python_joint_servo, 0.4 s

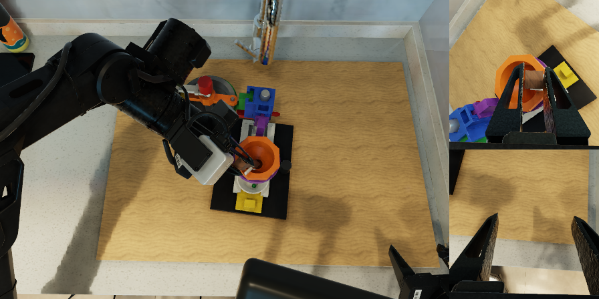R joints 41 68 -32 -17 -26 2, 306 -195 175, 70 21 -68, 30 -95 1, 63. L joints -25 104 -109 57 -39 103, 358 84 221, -10 -79 -61, -78 44 -44, 14. Camera 194 62 706, 34 10 -93, 27 -96 0
right.servo_j([0.713, 1.194, -0.556, -0.289, -0.450, 0.029])
right.gripper.move(0.063)
left.servo_j([-0.442, 1.808, -1.910, 0.991, -0.684, 1.804])
left.gripper.move(0.014)

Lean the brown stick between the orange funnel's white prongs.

right.gripper.move(0.064)
left.servo_j([-0.439, 1.814, -1.900, 0.983, -0.678, 1.802])
left.gripper.move(0.000)
